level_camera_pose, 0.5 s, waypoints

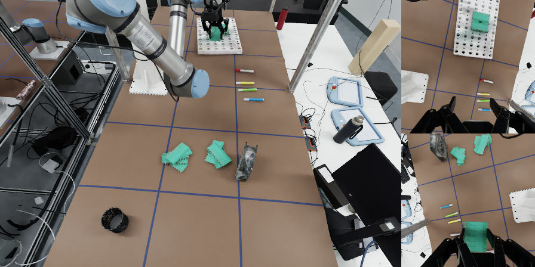R 91 607 1070, 12 99 1, -95 12 29, 60. L 109 595 1338, 13 99 -5, 99 -12 11, 88. Camera 1004, 1 82 58, 100 -1 0
R523652518512599501405512529060 L527649585513599495599488511088

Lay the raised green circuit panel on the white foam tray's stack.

R524637539513599504401512508026 L526635562512599494599487491087
